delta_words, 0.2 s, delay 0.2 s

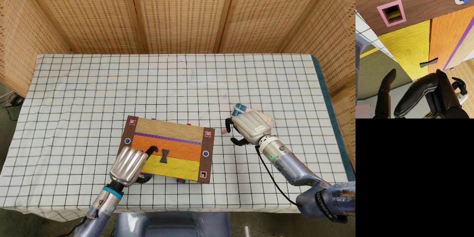R 172 674 211, -59 79 -15, -33 -7 94, 18, tips -20 101 105, -40 119 134, -40 85 90, -52 87 72, -66 87 59. L -90 675 113, 69 73 1, 28 -28 92, 78, tips 21 83 126, 38 147 139, 33 85 81, 45 87 64, 61 89 53. Camera 850, -1 93 38, 100 1 0

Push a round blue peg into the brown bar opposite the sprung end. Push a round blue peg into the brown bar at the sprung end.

R right 19 down 32 away 26 tipaway 6 tipright 15 open 7t500500500i500499500 L right 3 down 18 away 1 ccw 1 open 7t500500500i500500500r500500500
